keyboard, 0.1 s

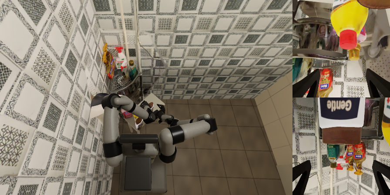R 54 1152 515, -52 36 77, -83 -1 -56, 89. L -60 1084 485, -48 76 43, -63 4 -78, 64. Camera 1229, 0 88 47, 100 0 0

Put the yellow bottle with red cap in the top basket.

L> f1 s1 z2
